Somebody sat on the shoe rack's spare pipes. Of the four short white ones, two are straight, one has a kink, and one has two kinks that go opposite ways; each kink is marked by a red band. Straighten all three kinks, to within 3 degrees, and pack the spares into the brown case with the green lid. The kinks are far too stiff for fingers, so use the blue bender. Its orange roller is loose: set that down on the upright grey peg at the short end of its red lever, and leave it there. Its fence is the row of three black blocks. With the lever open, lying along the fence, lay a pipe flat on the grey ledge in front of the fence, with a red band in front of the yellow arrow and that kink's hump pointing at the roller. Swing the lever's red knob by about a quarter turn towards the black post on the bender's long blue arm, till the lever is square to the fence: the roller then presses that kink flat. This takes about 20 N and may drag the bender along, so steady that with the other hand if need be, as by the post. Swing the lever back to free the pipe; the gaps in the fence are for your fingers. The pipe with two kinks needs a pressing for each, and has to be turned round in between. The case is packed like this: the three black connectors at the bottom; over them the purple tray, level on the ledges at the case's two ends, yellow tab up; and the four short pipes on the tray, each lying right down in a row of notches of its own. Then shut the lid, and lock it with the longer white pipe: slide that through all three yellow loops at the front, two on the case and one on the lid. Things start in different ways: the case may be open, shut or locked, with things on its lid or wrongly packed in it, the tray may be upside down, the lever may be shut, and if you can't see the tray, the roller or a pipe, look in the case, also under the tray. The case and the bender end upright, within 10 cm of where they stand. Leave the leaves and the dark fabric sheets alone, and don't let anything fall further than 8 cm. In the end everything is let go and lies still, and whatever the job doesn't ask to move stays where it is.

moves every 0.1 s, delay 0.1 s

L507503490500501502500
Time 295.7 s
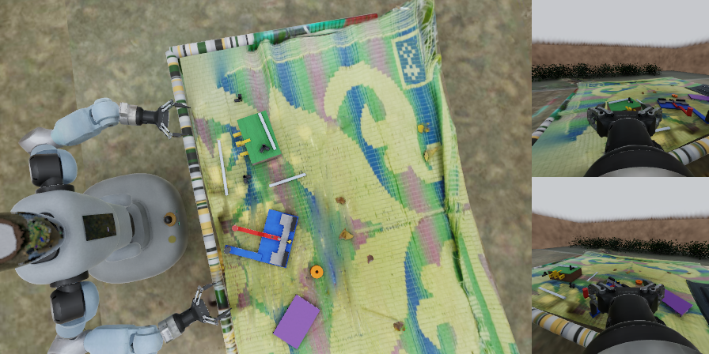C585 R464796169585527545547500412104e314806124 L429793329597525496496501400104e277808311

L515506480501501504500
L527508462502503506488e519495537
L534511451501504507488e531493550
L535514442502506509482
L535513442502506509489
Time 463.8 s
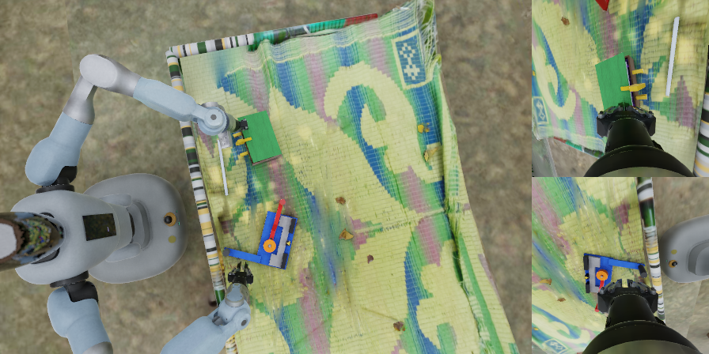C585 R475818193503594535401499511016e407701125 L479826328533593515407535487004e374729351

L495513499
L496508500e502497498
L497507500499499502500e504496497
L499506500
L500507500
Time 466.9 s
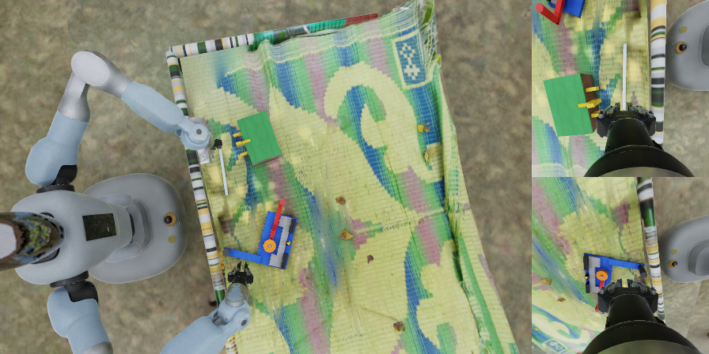C585 R475818193503594535401499511016e407701125 L446836307507600504401507485022e371725352

L505513489497500507500
L506508494498500504500
L505501498e507496494
L503498500e503495497
L503498501
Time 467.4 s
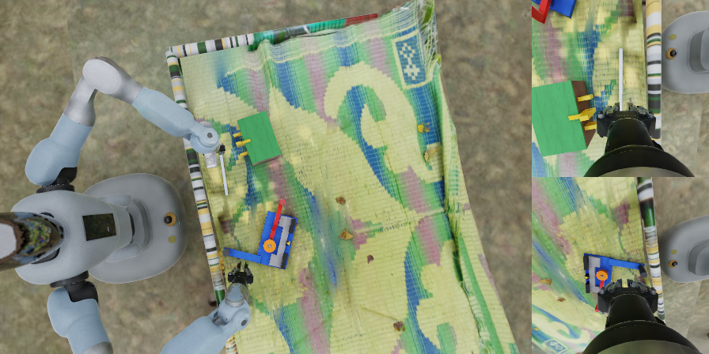C585 R475818193503594535401499511016e407701125 L446840304500600501401500485022e378725348

L503498500
L503498500
L503498500
L503498500
L502499500
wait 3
L502507500
L502515500
L499524500
L499527500e511506494
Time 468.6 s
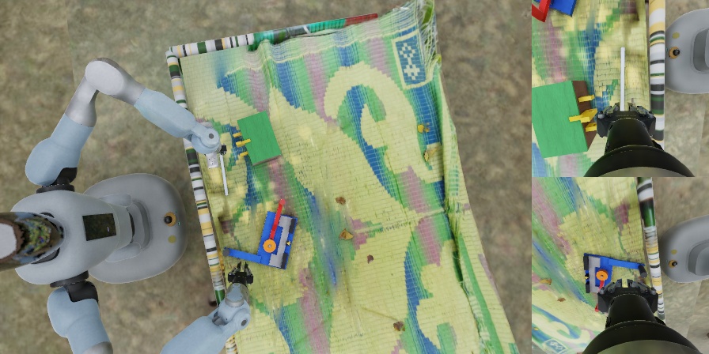C585 R475818193503594535401499511016e407701125 L448844304501600501401501485022e379726347

L498523500e511502493
L498518501
L498512501
L497509500
L498505500500499501483e504496495
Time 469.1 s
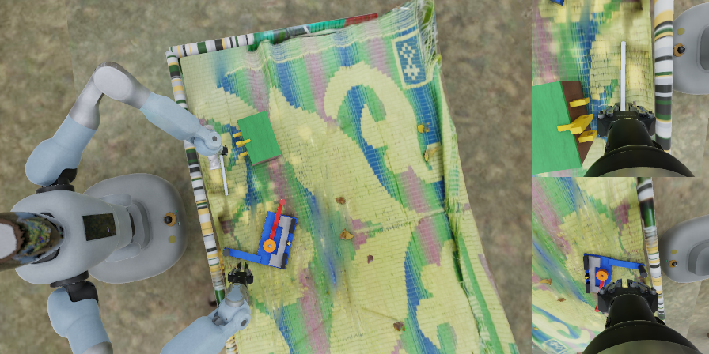C585 R475818193503594535401499511016e407701125 L448852304501600501401501485022e382728345

L498503500500499501483e504495495
L500500501500500500489
hold
hold
hold
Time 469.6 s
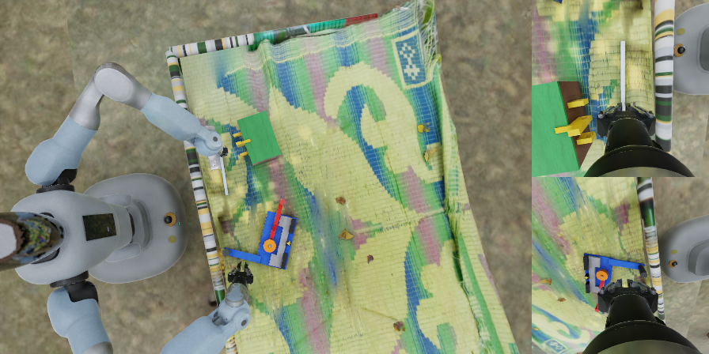C585 R475818193503594535401499511016e407701125 L447852304500600501401500484010e382725344

L499489501
L499477501
L500474510
L499478519500499500491e488480502
L497479538501497500491e481481506
L497476552501496500491
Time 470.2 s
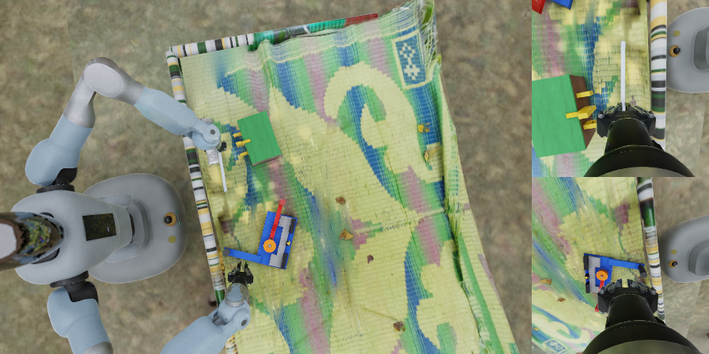C585 R475818193503594535401499511016e407701125 L447842311500600501401500483010e377720346

L497478562501495500491
L497481564501495500491
L497485565500495500491
L497489566500494499491
L496493568501494500491e481513514
